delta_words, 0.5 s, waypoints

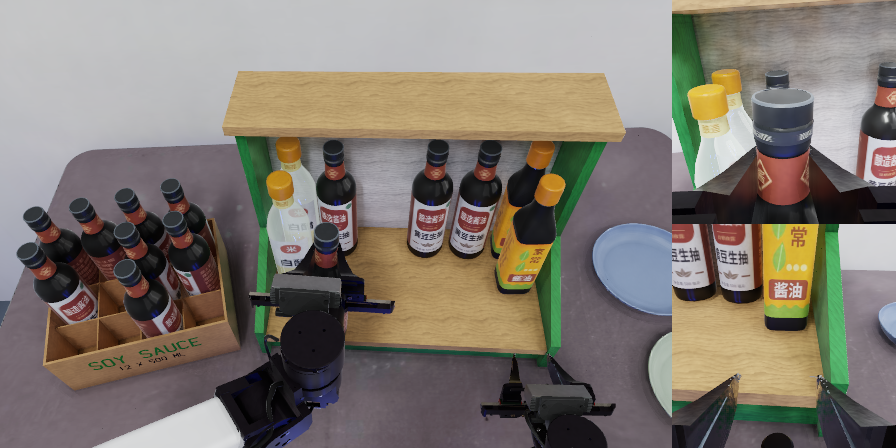R 251 755 304, 2 25 97, 100 0 -2, 47. L -40 566 381, 7 6 100, 100 5 -7, 28. Camera 871, -4 80 60, 100 5 0

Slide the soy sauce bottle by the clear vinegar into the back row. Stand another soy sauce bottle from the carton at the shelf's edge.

R right 1 down 1 tipaway 0 close 1 L right 76 down 12 away 27 tipaway 3 ccw 20 tipright 3 close 18
